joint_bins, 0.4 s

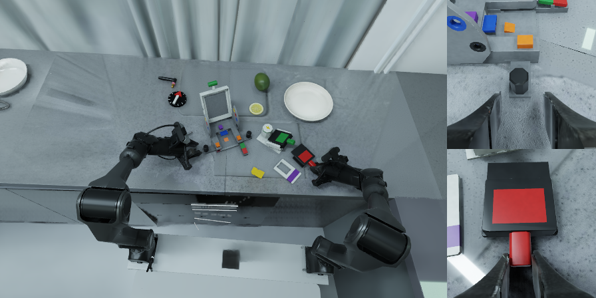R joints -25 81 -36 56 49 -107, 288 -285 12, 49 44 -75, 67 -74 0, 17. L joints 0 87 -47 -65 50 107, 315 143 45, 33 -68 -66, -90 -43 -1, 31. Camera -115 28 873, 47 2 -88, 6 -100 1

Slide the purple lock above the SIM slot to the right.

128 120 122 120 136 141 76 113 147 121 112 116 139 82
